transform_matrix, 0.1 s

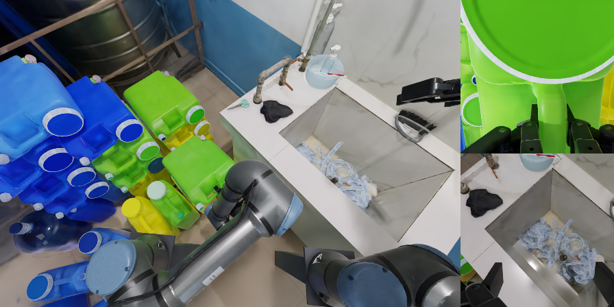R 373 -363 405, 46 0 -89, 0 -100 0, 88. L 325 129 -290, 66 69 -31, -22 -23 -95, 24. Camera 74 -3 753, 41 7 -91, 8 -100 -4
right matrix: 0.890 0.003 0.456 0.373 0.004 -1.000 -0.001 -0.363 0.456 0.003 -0.890 0.405; gripper: 0.088
left matrix: 0.722 -0.218 0.657 0.325 -0.692 -0.225 0.686 0.129 -0.002 -0.949 -0.314 -0.290; gripper: 0.024

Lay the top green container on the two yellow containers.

left matrix: 0.722 -0.217 0.657 0.323 -0.692 -0.215 0.690 0.129 -0.009 -0.952 -0.305 -0.307; gripper: 0.000
